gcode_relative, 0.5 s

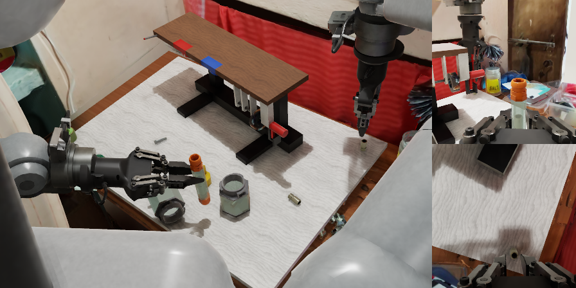R 558 -333 92, 0 1 -100, 97 -26 -1, 22. L 381 -40 152, 15 -97 -21, -99 -15 1, 20. Camera -123 -199 736, 69 16 -70, 12 -99 -12

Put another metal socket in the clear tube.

T1 G91 G1 X-0.4 Y0.4 Z-4.0 A-0.1 B0.1 C0.1 S27.8
T2 G91 G1 X0.0 Y0.0 Z0.0 A0.0 B0.0 C0.0 S7.0
